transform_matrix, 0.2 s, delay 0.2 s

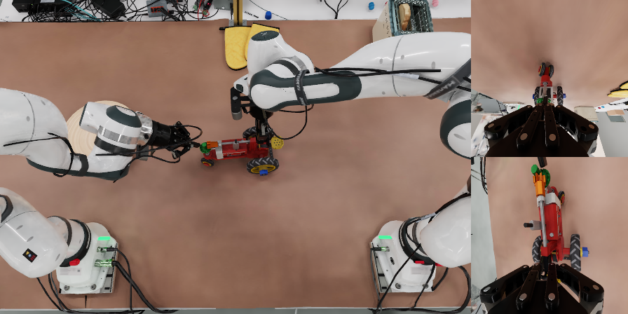R 318 -59 156, -36 -1 -93, 93 5 -36, 14. L 303 156 146, 4 -74 -67, 100 5 0, 0. Camera -84 15 1045, 36 1 -93, -1 -100 -1
right matrix: -0.053 0.930 -0.364 0.318 0.999 0.052 -0.013 -0.059 0.007 -0.364 -0.931 0.156; gripper: 0.014
left matrix: -0.033 0.999 0.038 0.303 0.671 0.050 -0.740 0.156 -0.740 0.002 -0.672 0.146; gripper: 0.000

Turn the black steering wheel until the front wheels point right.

right matrix: -0.050 0.928 -0.370 0.318 0.999 0.051 -0.009 -0.057 0.010 -0.370 -0.929 0.154; gripper: 0.000
left matrix: -0.046 0.997 0.060 0.299 0.673 0.076 -0.736 0.153 -0.738 0.007 -0.675 0.144
